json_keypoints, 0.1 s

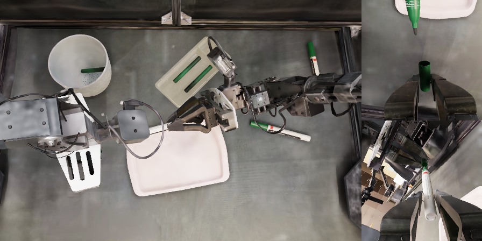R 136 6 128, -32 95 3, 54 21 -82, 13. L 79 162 133, -3 5 -100, -96 -27 1, 12. Camera -3 -5 703, 25 -1 -97, 1 -100 1
{"right": {"points": [175.0, -107.5, 124.1, 127.3, 2.5, 141.1, 144.8, 9.4, 114.4]}, "left": {"points": [82.3, 156.1, 252.7, 63.7, 157.2, 133.0, 94.9, 166.1, 132.7]}}

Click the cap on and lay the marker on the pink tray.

{"right": {"points": [175.0, -107.5, 124.2, 130.8, 3.9, 136.0, 141.5, 8.1, 119.6]}, "left": {"points": [95.7, 137.3, 259.8, 83.0, 140.3, 140.1, 102.2, 146.0, 139.9]}}
